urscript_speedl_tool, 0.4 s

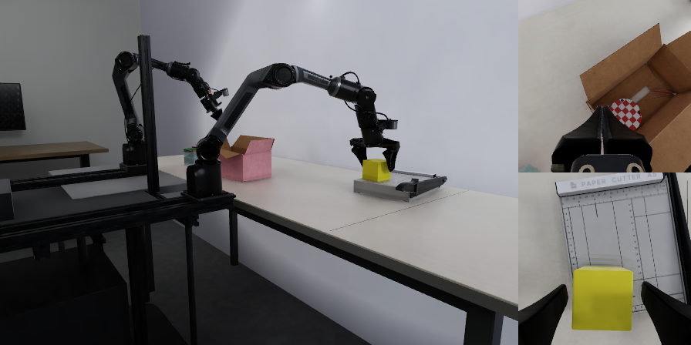R 367 181 1100, 28 94 20, 60 -1 -80, 90. L -146 69 1503, 55 84 4, 8 0 -100, 0. Camera 271, 0 18 98, 100 1 0

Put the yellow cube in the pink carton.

speedl(in_tool([-0.001, 0.002, -0.004, 0.00, 0.00, 0.01]), a=5) # right
rq_move(61) # right
speedl(in_tool([0.000, 0.000, 0.000, 0.00, 0.00, 0.00]), a=5) # left
rq_move(255) # left
